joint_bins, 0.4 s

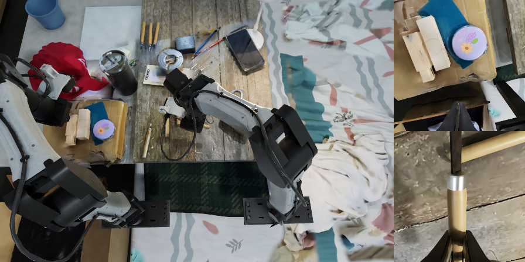R joints 42 111 81 -55 0 -31, 282 33 56, 7 6 -100, 95 -30 5, 11. L joints 36 91 91 -85 7 51, 249 376 205, 15 -6 -99, -26 -96 1, 0. Camera -14 23 824, 33 0 -95, -2 -100 -1

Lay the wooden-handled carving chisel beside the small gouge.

127 136 138 123 127 185 18 128 128 128 128 128 128 0
